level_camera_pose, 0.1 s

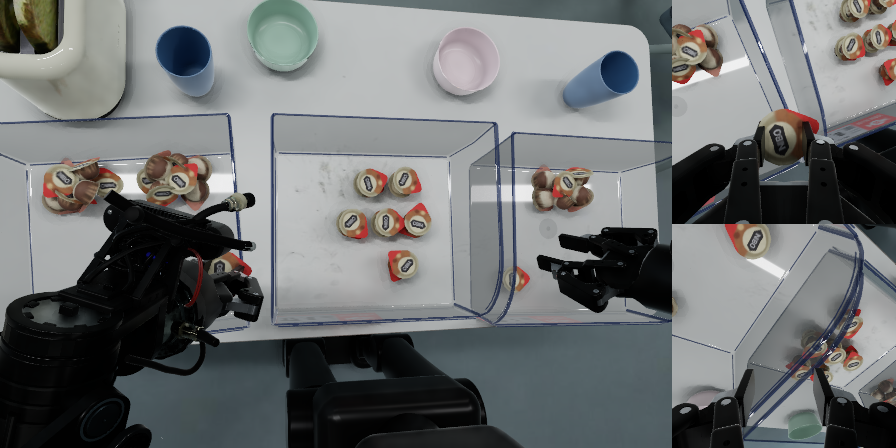R 388 518 5, -37 90 23, -81 -19 -56, 49. L -50 510 -18, 24 96 18, 94 -18 -29, 33. Camera 709, 16 98 8, 99 -16 0
R597629251463590523419481444049 L487627246524596518594482471033

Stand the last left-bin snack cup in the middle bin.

R605640250467590529411481459050 L504627246528595515586482452023
